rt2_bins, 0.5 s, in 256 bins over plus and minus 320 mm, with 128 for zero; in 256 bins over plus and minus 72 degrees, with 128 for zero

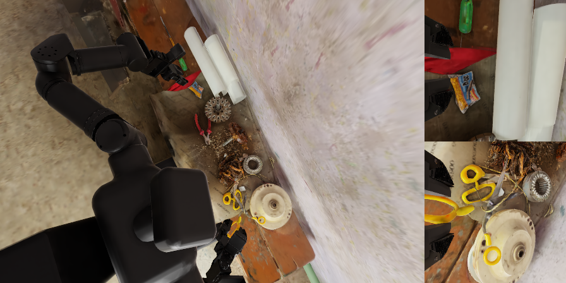R 182 -179 120, 49 27 -83, 51 -86 3, 38. L 258 556 108, 46 1 -89, 5 -100 1, 28. Camera 164 18 1130, 8 17 -98, 90 -43 0

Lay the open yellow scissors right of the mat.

0 135 71 124 128 128 130 255 124 97 125 126 131 66 167
